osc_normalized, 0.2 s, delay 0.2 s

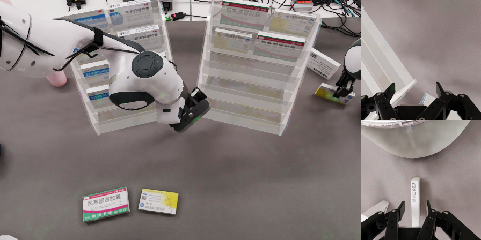R 533 -528 62, 6 -3 -100, -89 45 -7, 50. L 446 -9 54, 21 -28 -94, -53 77 -35, 89. Camera -23 2 799, 52 3 -86, 0 -100 -4

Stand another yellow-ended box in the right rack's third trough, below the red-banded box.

[0.000, 0.000, 0.000, 0.000, 0.000, 0.000, -0.13, 0.000, 0.000, 0.000, 0.000, 0.000, 0.000, -0.99]
